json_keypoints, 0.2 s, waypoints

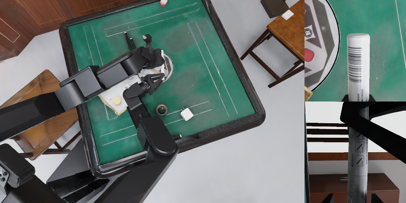R 576 -43 139, 92 -38 10, -8 8 99, 29. L 632 0 147, 54 -31 -78, 48 -65 59, 14. Camera 292 -211 926, 20 16 -97, 60 -80 -1
{"right": {"points": [465.4, 2.0, 126.7, 577.9, -45.0, 114.6, 574.0, -41.3, 163.4]}, "left": {"points": [567.4, 37.2, 240.2, 640.6, -11.1, 156.6, 624.3, 10.9, 136.5]}}

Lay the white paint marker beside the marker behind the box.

{"right": {"points": [463.2, 1.6, 125.2, 576.0, -44.6, 112.6, 572.1, -40.7, 162.3]}, "left": {"points": [564.2, 29.0, 238.6, 634.4, -20.2, 153.4, 620.9, -1.5, 136.3]}}
